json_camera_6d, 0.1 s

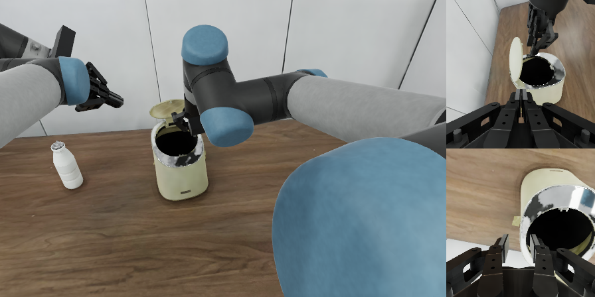R -52 -48 817, -8 42 90, -95 25 -20, 29. L -240 -107 754, 70 34 63, 10 83 -55, 1. Camera 707, 1 -73 -69
{"right": {"position": [-0.052, -0.048, 0.817], "rotation": [0.308, 0.873, -0.379, -0.948, 0.249, -0.196], "gripper": 0.029}, "left": {"position": [-0.240, -0.107, 0.754], "rotation": [0.709, -0.448, -0.544, 0.100, 0.828, -0.552], "gripper": 0.001}}

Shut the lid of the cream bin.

{"right": {"position": [-0.010, -0.082, 0.797], "rotation": [0.307, 0.876, -0.372, -0.948, 0.250, -0.196], "gripper": 0.033}, "left": {"position": [-0.205, -0.125, 0.763], "rotation": [0.709, -0.448, -0.544, 0.101, 0.829, -0.551], "gripper": 0.000}}
